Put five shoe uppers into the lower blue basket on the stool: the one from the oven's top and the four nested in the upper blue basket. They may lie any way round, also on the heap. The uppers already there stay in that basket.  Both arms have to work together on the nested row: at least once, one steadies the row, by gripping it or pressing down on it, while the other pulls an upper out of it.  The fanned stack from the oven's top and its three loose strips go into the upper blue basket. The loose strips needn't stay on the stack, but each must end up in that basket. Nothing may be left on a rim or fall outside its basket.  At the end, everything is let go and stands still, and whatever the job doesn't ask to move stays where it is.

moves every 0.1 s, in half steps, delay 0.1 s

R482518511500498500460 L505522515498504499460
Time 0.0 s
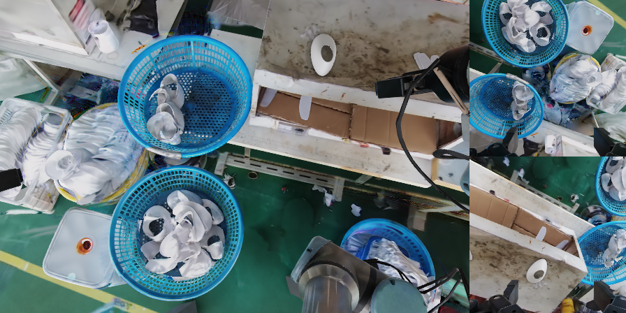C570 R574617328490587549402500478087 L399621286492589545402501481088

R465536521498496499460 L512544528498506499460
R429572540497490498460 L523588557496514495460
R401602556494486499490 L532626578494518494490
R375626569492482498465 L540658599492522493460
R359642578492480498479 L545678611492526493467
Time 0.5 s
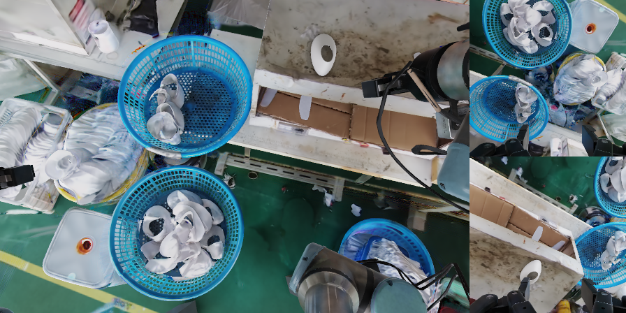C570 R565626333488587547403501474049 L402633293496590544401502486050

R348652584492480498494 L548690617492526493482
R343658585493480496495 L549696620492528493485
R340662586493480496500 L551698621491528492487
R338662587493480496500 L551700621491530492495
R338664587493480496500 L551700621491530492500
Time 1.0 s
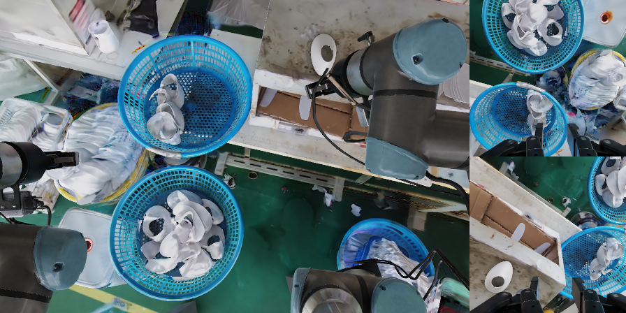C570 R545646345485589543406501465043 L409658310504591540400505499032

R339664585492478498500 L551702621491530492500
R339664585490478497500 L551702621491530492500
R339662585490478497500 L551702621492530491500
R339662588490478497500 L551702621492530491500
R339662588493478496500 L551700624492532491500
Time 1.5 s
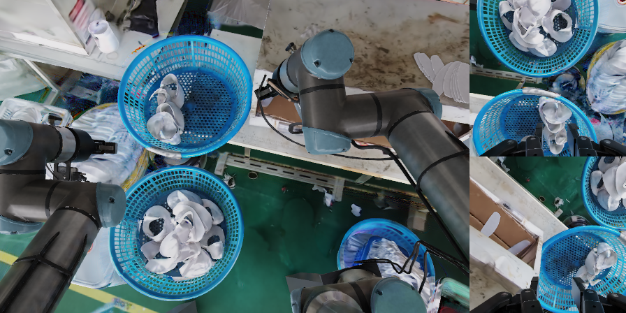C570 R519673360482592536411501454043 L417691330515593533402510516032

R339662588493478496500 L551700624492532491500
R339664588493476496500 L551700624491532492500
R339664588492476498500 L551702624491530492500
R340664586490476497500 L551702624491528492500
R340664586490476497500 L551702624491528492500
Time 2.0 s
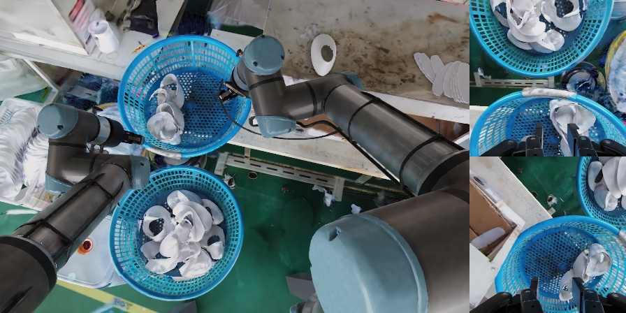C570 R497695372480593531417500444043 L424718347523594526406515529032

R340664586490476497500 L551702624491528492500
R340664586492478498500 L552696619492528491500
R340664586492478498500 L549688616493528492500
R340664586493480496500 L542660595492524493500
R340666586493480496500 L534632577494518494500
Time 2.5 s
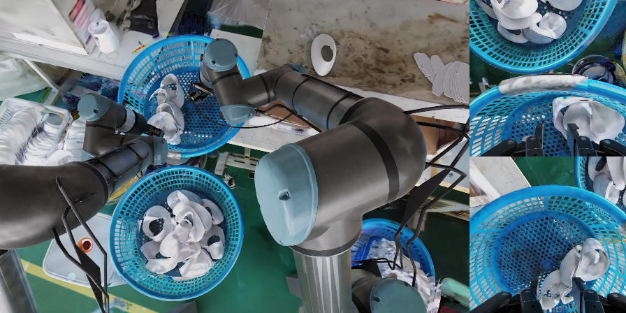C570 R473719386478595524424499435043 L431747366530594518411521542032

R340666586491480495500 L523590552496512495500
R341666584491478495500 L516556532498508499500
R348660581490478497500 L509530517
R354654578492480498500 L507514508
R377630566494482499500 L504506505
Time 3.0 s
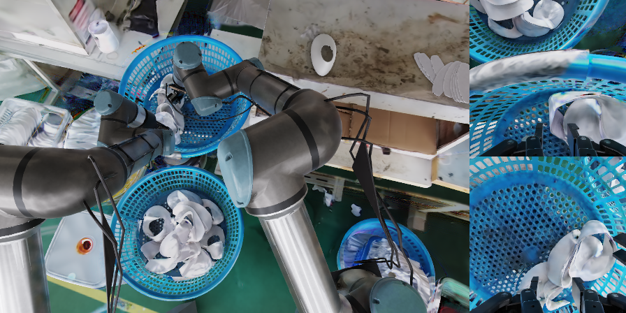C570 R447745401478596517432497426043 L435761373533593514415523547032

R399608553494486499500 L502504504
R433574533497490498500
R458546517497494498500
R477526508
R489514503
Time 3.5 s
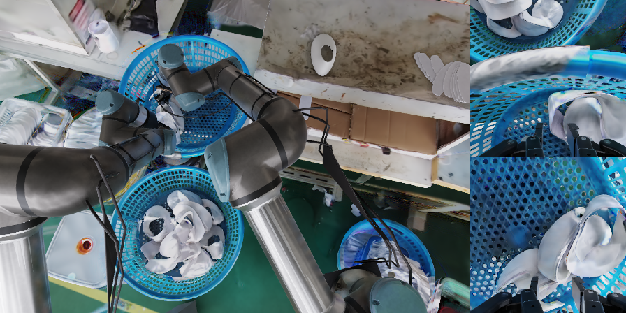C570 R435757407478597514437496423043 L435761374533593514415523548032

R496508500
R498506499
R498504499
hold
hold
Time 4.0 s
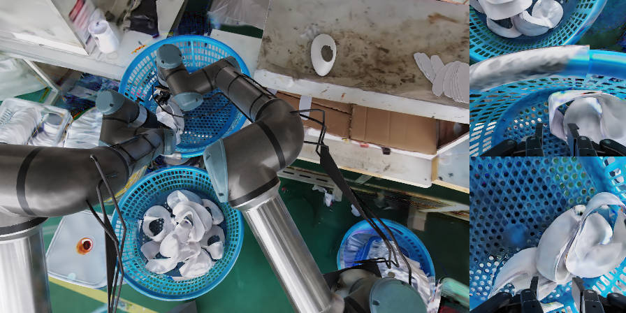C570 R435758407478597513437496422043 L435761374533593514415523548032

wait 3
R496524500500504500500 L508520502
R490548501498506499500 L519542506500498500500
R485570503497508501500 L527562509
R481582505497508501500 L533578512
R482584508 L532578513
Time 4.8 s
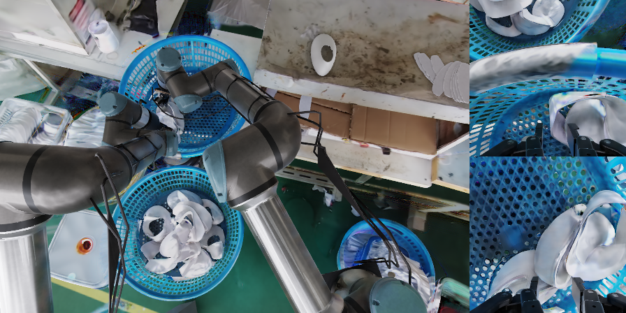C570 R434764407478597513435495424043 L437766374533593514415523547032

R481580510 L530578512
R486560508 L522558510
R491540504 L515540506
R495522501500500500460 L509522505
R497512501500500500460 L505512503
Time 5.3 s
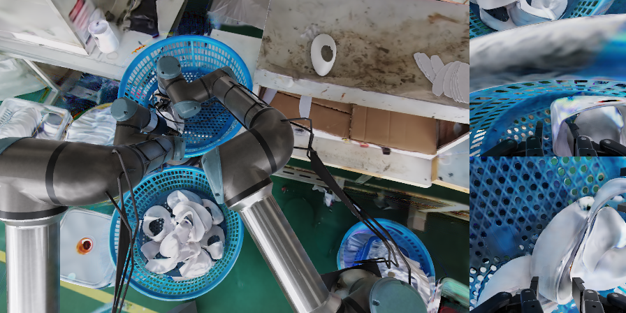C570 R431774408478597512434495425043 L440775376533593514415523547032

R499506502500500500460 L503506502
L502504501
R500500500500500500466
R500500500500500500475
R500500500500500500477
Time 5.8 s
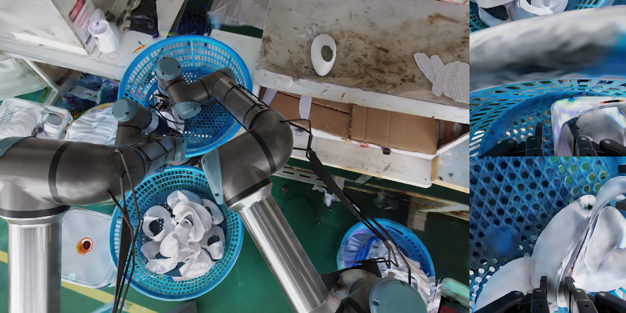C570 R431775409478597512434495425022 L441776376533593514415523547032

R500500500500500500478
R500500500500500500478
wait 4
L500500500499498502468
L500500500499498502468
L500500500497500501468
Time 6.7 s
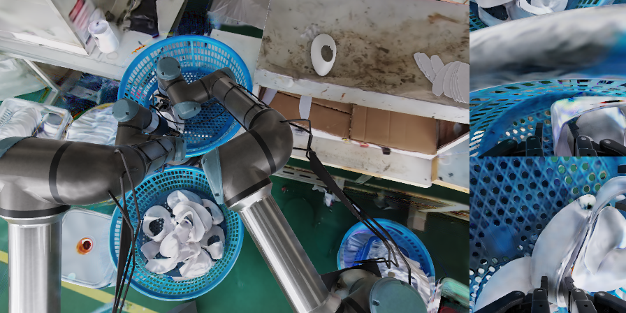C570 R431775409478597512434495425021 L441776376532594514414522546032

hold
L502498501500500500475
L501496503500500500489
L501498503501500498490
L501498503501500498491
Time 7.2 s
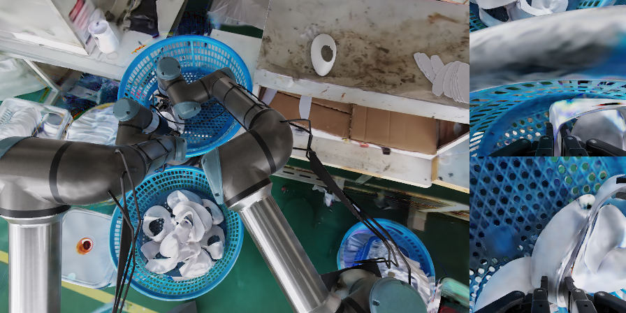C570 R431775409478597512434495425021 L441776376532594513414523546009

L501498503501500498492
hold
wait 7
L489484496
L479466493
L467442490
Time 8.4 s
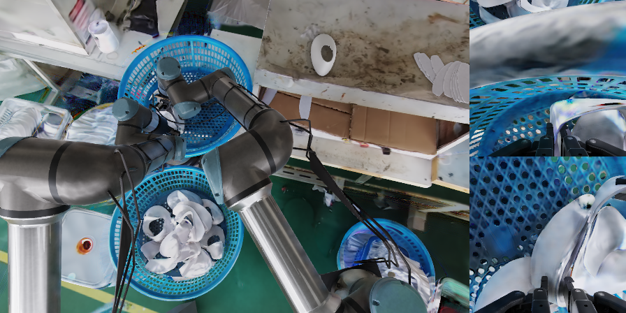C570 R431775409478597512434495425021 L441776376533593514414523546009

L460424489
L457408482
L457396478
L454370467
L450348458
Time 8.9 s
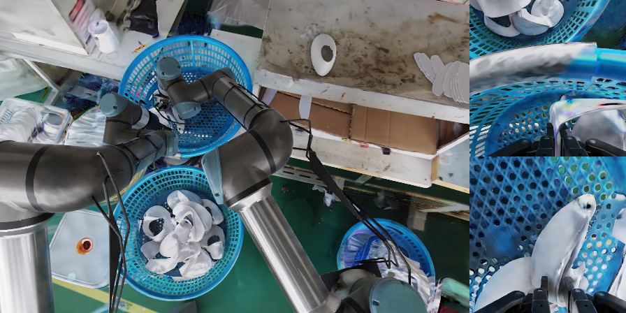C570 R431775409478597512434495425021 L435764374533594514414523546008

L450336451
L449330448
R500476500 L457354455
R500454500 L465378461
R500426500 L476418473
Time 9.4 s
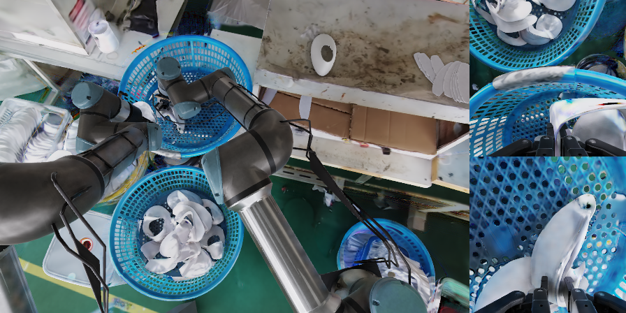C570 R431774408478597512434495425021 L427740367533594514414523546008

R499404502 L485448482
R500378500 L493470489
R500358500 L497484494
R500336500 L499492497
R500320500 L499494497
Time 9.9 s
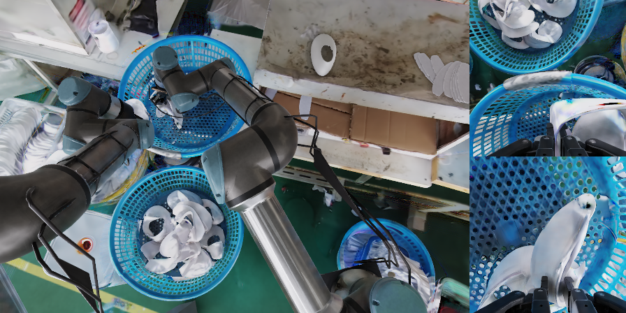C570 R431760408478597512434495425021 L425734365533594514414523546008

R500338500
R500358500
R500402500
R500436500
R500462500
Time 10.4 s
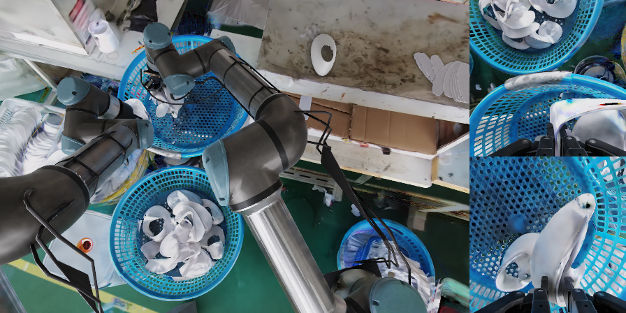C570 R431738408478597512434495425021 L425733365533593514414523546008

R500478500
R499488502
R499496502
hold
R500506500
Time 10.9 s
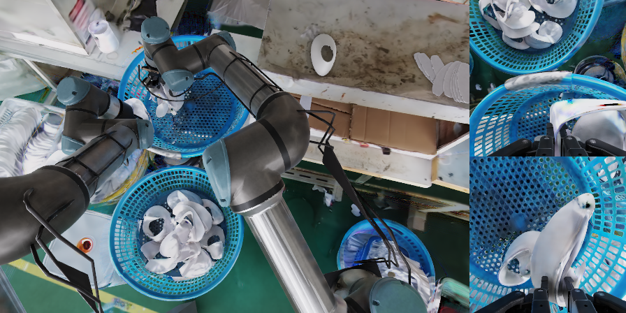C570 R431734408478597512434495425020 L425733365533593514414523546008

R500506500
R500506500
R500506500
R501506498
R501506498
R501506498
R501504498
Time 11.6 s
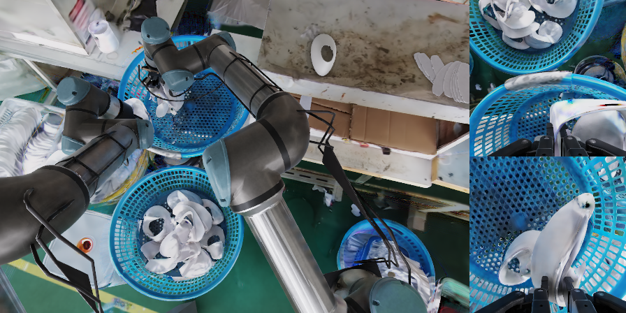C570 R431735409478597513434495425020 L425733365533593514414523546009

hold
hold
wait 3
R494496474501498498490 L489508480499502502492
R487494446501496498490 L478516458499504502492
R474488396502492497490 L456532415501510503492
